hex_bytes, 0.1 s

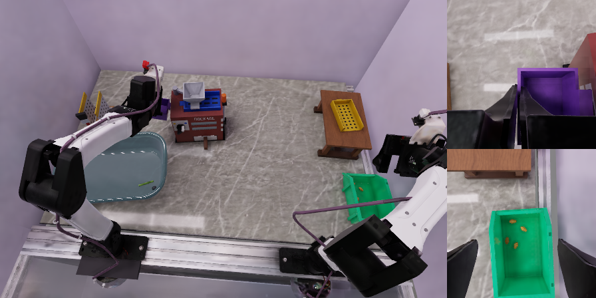R 476 631 323, 8 69 72, 100 -1 -10, 85. L -243 698 583, -7 52 85, 98 20 -4, 3. Camera 849, 1 87 50, 100 -1 0

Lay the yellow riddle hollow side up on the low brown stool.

7E48027BC8008008000028008008007EE80C80AFFF
